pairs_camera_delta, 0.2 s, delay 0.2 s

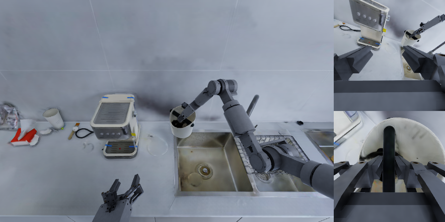R 87 42 924, -28 38 88, 71 -53 46, 25. L -145 254 585, 6 -32 94, 95 -28 -16, 66. Base. Camera 992, 0 -73 -68

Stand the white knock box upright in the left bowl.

R: position x=+22 y=-5 z=-1 rotation rx=-0.4 ry=+1.5 rz=+0.7 grip=-25 | L: position x=+0 y=+0 z=+0 rotation rx=+0.0 ry=+0.0 rz=-0.1 grip=-1 | base forward=+0 left=+0 turn_left=-0.4
